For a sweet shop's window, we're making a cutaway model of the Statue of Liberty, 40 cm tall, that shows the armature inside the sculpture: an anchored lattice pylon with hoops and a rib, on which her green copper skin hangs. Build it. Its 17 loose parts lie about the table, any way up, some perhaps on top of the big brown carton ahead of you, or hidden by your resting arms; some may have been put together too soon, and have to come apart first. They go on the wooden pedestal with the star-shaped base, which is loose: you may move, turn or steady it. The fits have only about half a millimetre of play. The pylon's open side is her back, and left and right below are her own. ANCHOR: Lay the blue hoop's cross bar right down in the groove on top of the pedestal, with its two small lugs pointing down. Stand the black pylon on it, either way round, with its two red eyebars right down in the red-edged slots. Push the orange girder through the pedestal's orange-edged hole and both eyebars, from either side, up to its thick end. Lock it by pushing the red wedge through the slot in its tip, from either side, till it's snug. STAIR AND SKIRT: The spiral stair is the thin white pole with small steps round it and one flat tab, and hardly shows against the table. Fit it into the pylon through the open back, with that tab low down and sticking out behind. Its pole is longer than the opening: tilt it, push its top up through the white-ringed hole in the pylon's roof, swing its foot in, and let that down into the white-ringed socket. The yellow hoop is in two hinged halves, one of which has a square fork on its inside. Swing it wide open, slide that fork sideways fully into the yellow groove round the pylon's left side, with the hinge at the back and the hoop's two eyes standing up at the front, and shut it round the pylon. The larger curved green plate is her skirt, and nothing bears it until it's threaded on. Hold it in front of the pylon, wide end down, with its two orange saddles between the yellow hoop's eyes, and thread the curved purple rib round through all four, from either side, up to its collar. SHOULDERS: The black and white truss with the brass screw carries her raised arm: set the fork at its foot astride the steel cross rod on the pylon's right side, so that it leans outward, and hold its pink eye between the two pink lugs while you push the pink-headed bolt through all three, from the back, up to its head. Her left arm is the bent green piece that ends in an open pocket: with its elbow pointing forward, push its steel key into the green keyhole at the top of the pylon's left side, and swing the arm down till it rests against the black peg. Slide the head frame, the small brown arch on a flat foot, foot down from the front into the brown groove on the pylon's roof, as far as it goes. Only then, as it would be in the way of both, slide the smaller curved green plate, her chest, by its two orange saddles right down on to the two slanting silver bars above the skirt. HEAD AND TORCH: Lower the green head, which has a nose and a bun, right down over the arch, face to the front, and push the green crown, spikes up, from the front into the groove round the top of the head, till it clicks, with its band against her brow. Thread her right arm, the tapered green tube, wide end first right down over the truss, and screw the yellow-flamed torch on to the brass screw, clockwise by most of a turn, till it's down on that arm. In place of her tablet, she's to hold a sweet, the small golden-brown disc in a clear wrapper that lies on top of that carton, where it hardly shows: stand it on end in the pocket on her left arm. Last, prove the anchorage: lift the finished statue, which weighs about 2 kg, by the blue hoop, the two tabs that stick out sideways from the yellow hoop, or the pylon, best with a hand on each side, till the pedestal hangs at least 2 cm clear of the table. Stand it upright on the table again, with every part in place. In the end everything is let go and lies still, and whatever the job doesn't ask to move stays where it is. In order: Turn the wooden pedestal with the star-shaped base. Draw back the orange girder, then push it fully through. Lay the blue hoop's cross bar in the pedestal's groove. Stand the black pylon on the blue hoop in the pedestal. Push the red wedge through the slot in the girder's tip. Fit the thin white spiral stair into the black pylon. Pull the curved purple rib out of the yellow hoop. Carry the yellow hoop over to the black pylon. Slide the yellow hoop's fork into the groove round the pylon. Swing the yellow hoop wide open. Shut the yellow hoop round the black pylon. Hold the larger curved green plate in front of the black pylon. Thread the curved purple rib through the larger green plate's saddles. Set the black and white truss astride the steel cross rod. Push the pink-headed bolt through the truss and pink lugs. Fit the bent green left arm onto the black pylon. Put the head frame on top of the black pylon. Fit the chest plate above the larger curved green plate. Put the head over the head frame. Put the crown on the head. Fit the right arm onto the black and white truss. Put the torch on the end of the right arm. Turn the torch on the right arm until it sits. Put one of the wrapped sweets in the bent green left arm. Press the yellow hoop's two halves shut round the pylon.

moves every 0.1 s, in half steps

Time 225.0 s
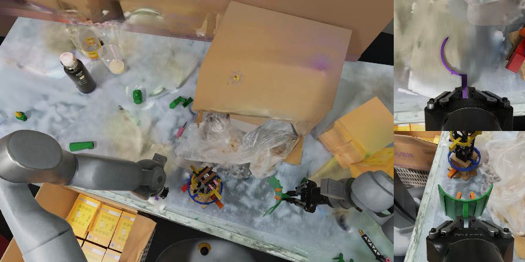C570 R568752283449586507515501599009e653664206 L466791292500600499593500463011e416639284

R457462511502462500492
R453466517502462500492
R448474524502462498492 L500480500
R444480532502462498491 L500458500
R444490536502464498492 L508440499500504500491
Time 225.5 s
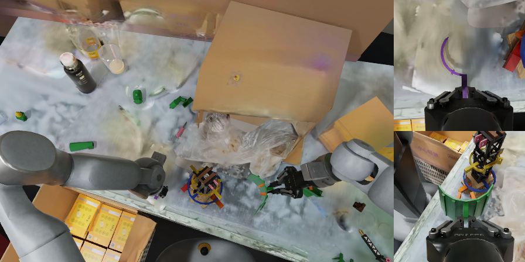C570 R554744288449586490481500598009e651650233 L466785292500600499593500463011e415635282

R445496540502466498491 L514432495500506500491
R460498529500476498492 L512450495
R464500529500480498491 L516450493500508500491
R458502531500478500492 L521440488500512500491
R452500535502476500491 L530430494502512498491
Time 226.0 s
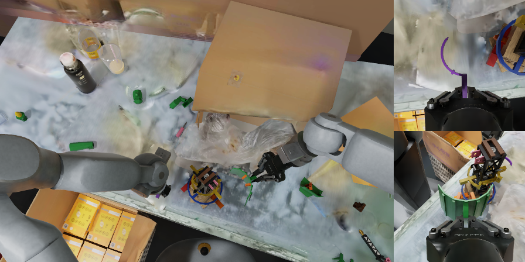C570 R543744295453586480460500592009e639642257 L470770291500600499590500457011e415624277

R472502524500484500492 L518458493500508500491
R472502524500484500491 L520460493500510500491
R462504529500480500491 L527446488500514500491
R450502536502476500491 L537434489502518500491e539434481
R470502524502484500491 L524460492502512500491e541446487
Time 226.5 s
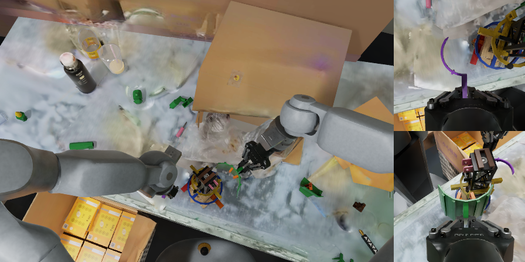C570 R533744302457586472445499583009e627640272 L478757289501600500585499448011e419613273

R470510524500484500492 L525466488502514502491
R460518529500480498492 L537460481500518502491
R454520533500478500492 L549454482500522500491
R471512522500486500491 L529472490500514500491e541460487
R487526513 L528490492500510500491e550468496
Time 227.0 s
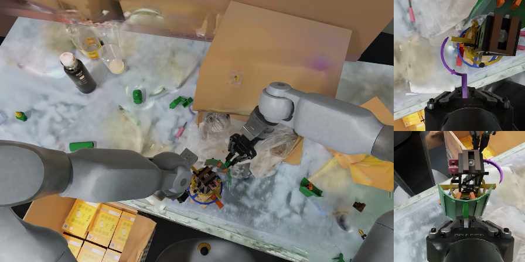C570 R525748307462586466434500575009e616643283 L486749285500600500578500437011e428604271

R492534507 L528498494502508500491
R496536502 L532500494502506500491
R496528502 L528500494500504500491
R496522502 L520500495500504500491
R498518502 L516500499500504500491
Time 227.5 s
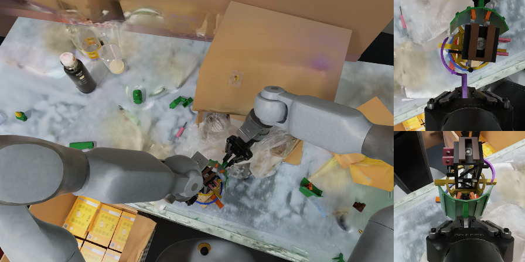C570 R524755308462586466434500575009e614646285 L492749284500600501575500433011e435603272

R500516502 L514502497
R498514500 L512502497
R498514500 L512500497500504500491
R498514500 L512500499
R498512502 L512502499
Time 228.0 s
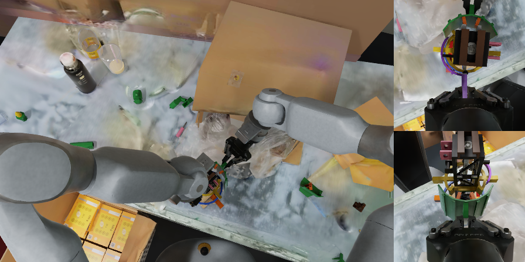C570 R523758308462586466434500575009e613648286 L495749283501600500573500432011e437603273

R500508502 L508502497
R500504502
Le494508504
Le494508504
hold
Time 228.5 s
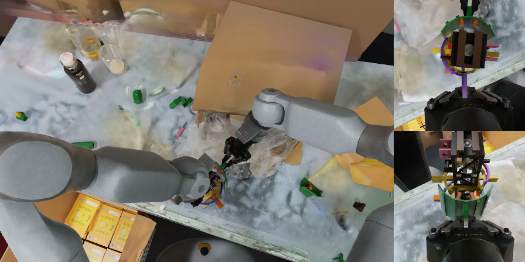C570 R523758308462586466434500575009e612648286 L496749283501600501573500432011e437604274

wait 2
R498502498
R496502496
R496502494
R493504492
R494504494
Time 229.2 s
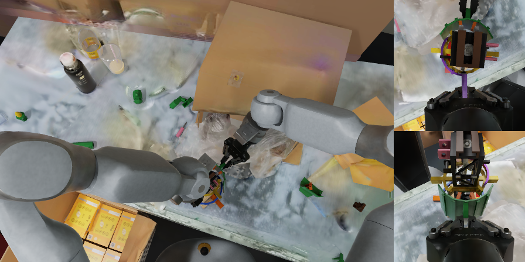C570 R522759308462586466433500575009e612648287 L496749283500600500573500432011e437604274

R494504494500498500491
R496504494
R494502494
R496502494
hold
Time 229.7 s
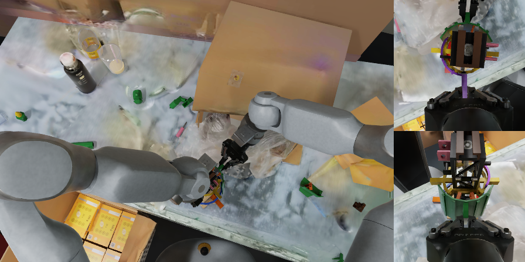C570 R521760307462586466433500574009e611649287 L496749283500600500573500432011e437604274

hold
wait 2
L504502500
L508506499
L506506500
hold
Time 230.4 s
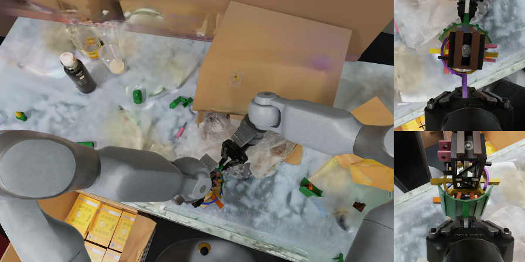C570 R521760306462586466433500574009e611649287 L497750283500600500573500432011e438604275

hold
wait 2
L500500502500502500491
L496500504500510500491
L494500506500518500491
L492500507500518500491
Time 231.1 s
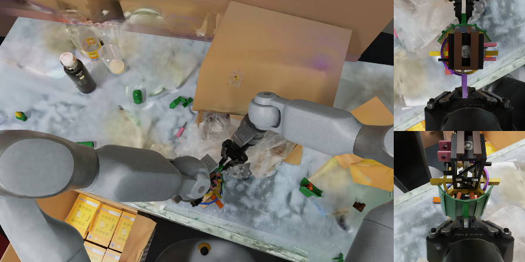C570 R521760306462586466433500574009e611649287 L496750284500600501567501426011e437605275

L495498508500518500491
L495498508500518500491
L495500508500516500491
L494500506498516500491e514486493
L495498508498518500491e523478488
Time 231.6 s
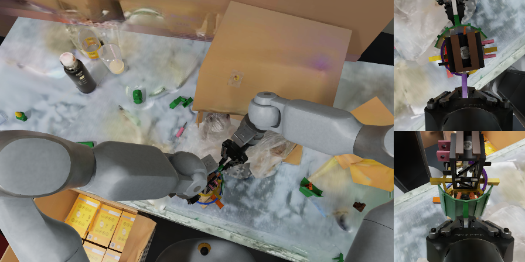C570 R521760306462586466433500574009e611649287 L495750286500600500553500415011e436605275

L489498513500518502491
L489500511500518500491
L493500511500518500491e523480488
L495500510500516500491e539470485
L493498513500518502491
